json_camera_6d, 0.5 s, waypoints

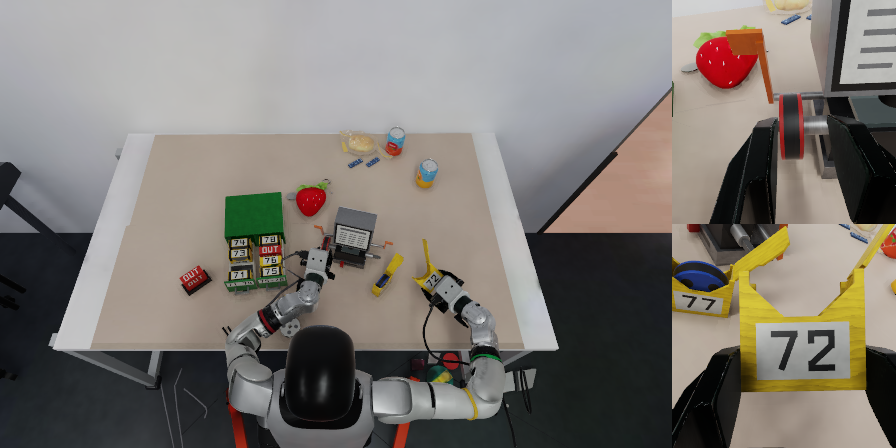R 259 154 1074, -50 -44 75, 68 -73 3, 62. L -33 76 1127, 22 -67 71, 97 22 -9, 27. Camera 1107, 2 -51 -86
{"right": {"position": [0.259, 0.154, 1.074], "rotation": [-0.535, -0.524, -0.663, 0.681, -0.732, 0.029], "gripper": 0.062}, "left": {"position": [-0.033, 0.076, 1.127], "rotation": [0.100, -0.710, -0.697, 0.971, 0.223, -0.088], "gripper": 0.027}}

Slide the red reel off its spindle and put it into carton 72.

{"right": {"position": [0.259, 0.154, 1.074], "rotation": [-0.535, -0.524, -0.662, 0.681, -0.732, 0.029], "gripper": 0.058}, "left": {"position": [-0.032, 0.062, 1.163], "rotation": [0.092, -0.698, -0.710, 0.972, 0.217, -0.088], "gripper": 0.028}}
